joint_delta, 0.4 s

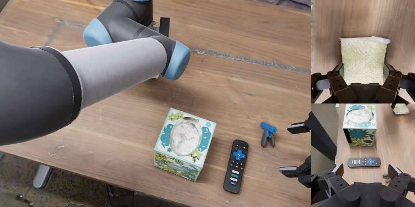R joints -212 -99 124 -97 -59 -121, 413 -200 192, 6 57 -82, 99 -11 0, 85. L joints -198 -55 95 -129 -90 62, 654 181 19, -1 0 -100, -98 -18 1, 69. Camera 150 -2 759, 46 13 -88, 26 -97 0

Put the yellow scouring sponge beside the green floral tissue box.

R500500500500500500501 L500486494520500500499
